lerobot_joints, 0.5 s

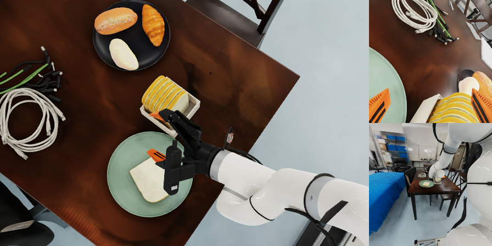R joints 3 -27 -59 -4 33 -43, 819 63 129, 91 10 -40, 36 -65 67, 120. Camera 558 249 1429, 15 -20 -97, -81 -58 0
{"j1.pos": 3.4, "j2.pos": -26.6, "j3.pos": -58.7, "j4.pos": -4.2, "j5.pos": 33.4, "j6.pos": -43.4, "grip.pos": 84}

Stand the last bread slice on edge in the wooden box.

{"j1.pos": 5.7, "j2.pos": -30.8, "j3.pos": -70.9, "j4.pos": -4.9, "j5.pos": 15.1, "j6.pos": -59.8, "grip.pos": 84}
